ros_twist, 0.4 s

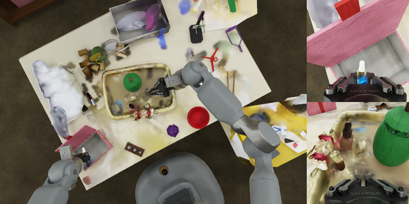R 581 -149 34, 12 63 -77, 98 -19 0, 8. L 472 254 62, 10 -3 -99, -28 -96 0, 20. Camera 469 -108 1263, 5 -3 -100, -47 -88 0

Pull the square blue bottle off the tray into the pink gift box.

right_twist: {linear: {x: 0.000, y: 0.000, z: 0.000}, angular: {x: 0.00, y: 0.00, z: 0.00}}
right_gripper: {position: 0.009}
left_twist: {linear: {x: -0.001, y: -0.004, z: -0.025}, angular: {x: 0.00, y: 0.00, z: 0.00}}
left_gripper: {position: 0.000}
